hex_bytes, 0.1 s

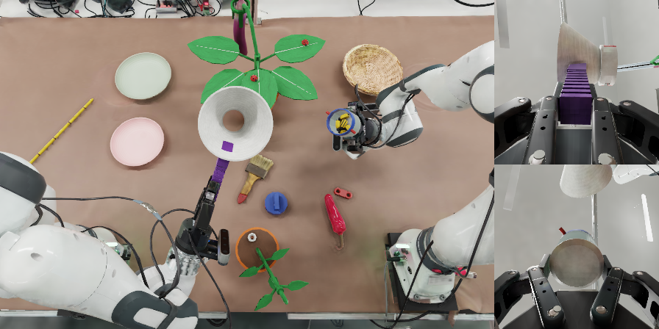R 247 682 359, -57 -77 -27, -3 35 -94, 65. L -85 668 201, 38 -55 74, -9 78 62, 23. Camera 1053, -1 94 35, 100 1 0

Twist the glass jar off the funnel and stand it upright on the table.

800800800800800800B6B7BA8388057C47C18D4FF3
